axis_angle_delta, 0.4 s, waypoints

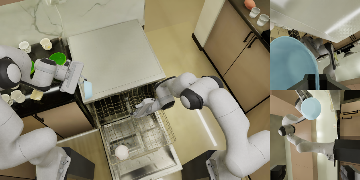R 310 28 -12, -40 83 39, -18 35 -92, 78. L 436 329 140, -18 -93 -33, 89 -29 35, 5. Camera -155 1 1207, 45 2 -89, 3 -100 -1

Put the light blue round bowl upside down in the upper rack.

right position: 3.3 0.4 5.1; rotation: 0.91 0.41 -0.04 15.7; gripper: 7.8
left position: -7.5 -14.0 2.7; rotation: -0.66 -0.66 0.36 29.6; gripper: 0.0
